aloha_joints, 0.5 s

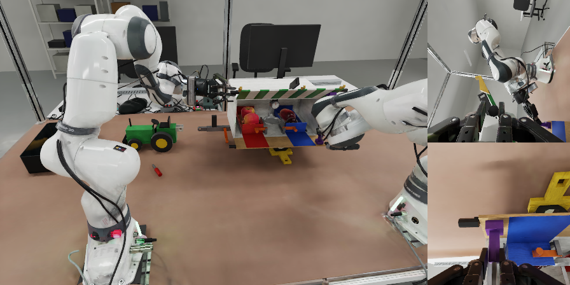R joints -34 -51 100 -155 146 183 115, 367 -337 161, 78 -5 -62, 5 100 -1, 16. L joints -23 23 3 -109 -82 76 -144, 401 84 363, -59 -81 5, -15 4 -99, 19. Camera -546 287 723, 84 -11 -53, -13 -99 1
[-0.404, 0.394, 0.056, -1.899, -1.438, 1.323, -2.519, 0.22, -0.590, -0.885, 1.751, -2.700, 2.556, 3.201, 1.999, 0.19]

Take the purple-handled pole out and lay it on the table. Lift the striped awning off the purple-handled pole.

[-0.362, 0.495, 0.036, -1.807, -1.537, 1.214, -2.721, 0.22, -0.590, -0.885, 1.751, -2.700, 2.556, 3.202, 1.999, 0.00]
